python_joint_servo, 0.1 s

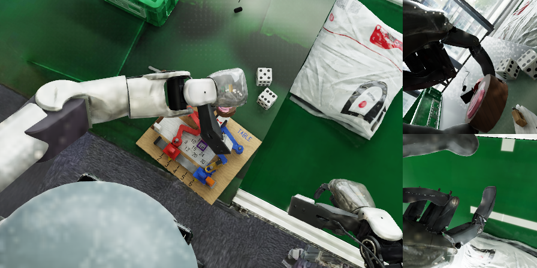R joints -47 -55 60 -96 9 32 7, 366 -287 142, -26 17 -95, 90 40 -18, 36, tips 93 96 104, 39 147 135, 15 103 70, -4 109 76, -20 104 68. L joints -68 0 -79 -52 -47 -29 1, 488 26 141, 20 23 -95, -66 75 4, 51, tips 97 -99 97, 41 -158 135, 15 -102 70, -3 -112 70, -17 -107 70. Camera 141 -94 1157, 24 13 -96, 47 -88 0
right.servo_j([-0.821, -0.960, 1.045, -1.676, 0.160, 0.564, 0.123])
right.gripper.move(0.036)
right.move_thumb(0.093, 0.096, 0.104)
right.move_index(0.039, 0.147, 0.135)
right.move_middle(0.015, 0.103, 0.070)
right.move_ring(-0.004, 0.109, 0.076)
right.move_little(-0.020, 0.104, 0.068)
left.servo_j([-1.182, -0.007, -1.385, -0.914, -0.825, -0.511, 0.012])
left.gripper.move(0.051)
left.move_thumb(0.097, -0.099, 0.097)
left.move_index(0.041, -0.158, 0.135)
left.move_middle(0.015, -0.102, 0.070)
left.move_ring(-0.003, -0.112, 0.070)
left.move_little(-0.017, -0.107, 0.070)

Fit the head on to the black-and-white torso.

right.gripper.move(0.041)
left.servo_j([-1.128, -0.015, -1.356, -0.942, -1.048, -0.497, -0.001])
left.gripper.move(0.003)
left.move_thumb(0.098, -0.098, 0.097)
